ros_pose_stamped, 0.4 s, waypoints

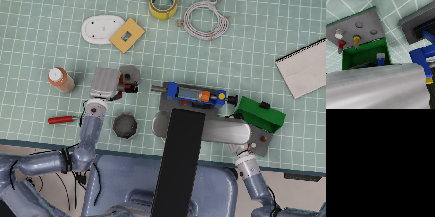R 365 -211 110, 61 -30 -73, 54 83 11, 9, tips -12 80 141, -27 104 138, -27 76 81, -46 82 80, -64 89 75. L 425 180 111, 14 -48 -87, 99 5 13, 25, tips 13 72 142, 28 113 140, 26 80 79, 43 82 74, 61 89 69. Camera 141 7 1386, 18 2 -98, 13 -99 0
right_pose: {position: {x: 0.3648, y: -0.2110, z: 0.1101}, orientation: {x: 0.285, y: 0.886, z: -0.053, w: 0.362}}
right_gripper: {position: 0.0094}
right_thumb: {thumb_x: -0.0118, thumb_y: 0.0798, thumb_z: 0.1412}
right_index: {index_x: -0.0273, index_y: 0.1041, index_z: 0.1382}
right_middle: {middle_x: -0.0272, middle_y: 0.0763, middle_z: 0.0812}
right_ring: {ring_x: -0.0458, ring_y: 0.0825, ring_z: 0.0795}
right_little: {little_x: -0.0635, little_y: 0.0889, little_z: 0.0748}
left_pose: {position: {x: 0.4253, y: 0.1803, z: 0.1108}, orientation: {x: 0.677, y: 0.690, z: -0.126, w: 0.223}}
left_gripper: {position: 0.0246}
left_thumb: {thumb_x: 0.0128, thumb_y: 0.0717, thumb_z: 0.1415}
left_index: {index_x: 0.0281, index_y: 0.1130, index_z: 0.1397}
left_middle: {middle_x: 0.0260, middle_y: 0.0796, middle_z: 0.0789}
left_ring: {ring_x: 0.0433, ring_y: 0.0816, ring_z: 0.0743}
left_little: {little_x: 0.0612, little_y: 0.0892, little_z: 0.0693}

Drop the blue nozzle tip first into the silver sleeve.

right_pose: {position: {x: 0.3878, y: -0.2050, z: 0.1476}, orientation: {x: 0.371, y: 0.896, z: 0.083, w: 0.227}}
right_gripper: {position: 0.0000}
right_thumb: {thumb_x: -0.0118, thumb_y: 0.0797, thumb_z: 0.1413}
left_pose: {position: {x: 0.4478, y: 0.1090, z: 0.1729}, orientation: {x: 0.657, y: 0.664, z: -0.232, w: 0.270}}
left_gripper: {position: 0.0000}
left_thumb: {thumb_x: 0.0128, thumb_y: 0.0716, thumb_z: 0.1416}
left_index: {index_x: 0.0280, index_y: 0.1128, index_z: 0.1397}
